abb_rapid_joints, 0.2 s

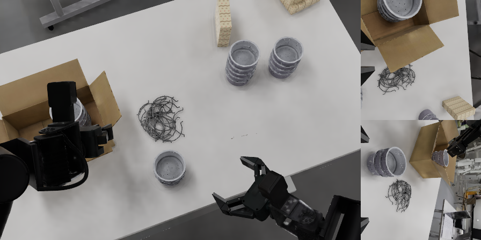R joints 17 -53 30 -126 -33 10 -12, 347 -114 131, 74 53 -42, 58 -81 0, 96. L joints -43 41 -39 -97 103 62 42, 507 122 187, 43 -39 -82, -32 -91 26, 23. Camera 152 48 1105, 34 -10 -94, -28 -96 0
T_ROB_R: MoveAbsJ [17.2,-52.6,30.4,-126.3,-33.1,10.3,-12.2], vmax, fine, tool0;
T_ROB_R: g_MoveTo 95.8;
T_ROB_L: MoveAbsJ [-42.8,41.1,-39.3,-97.4,102.9,61.7,41.8], vmax, fine, tool0;
T_ROB_L: g_MoveTo 23.5;

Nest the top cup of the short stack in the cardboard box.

T_ROB_R: g_MoveTo 96.4;
T_ROB_L: MoveAbsJ [-39.2,40.6,-39.1,-103.2,106.2,59.0,48.1], vmax, fine, tool0;
T_ROB_L: g_MoveTo 24.4;
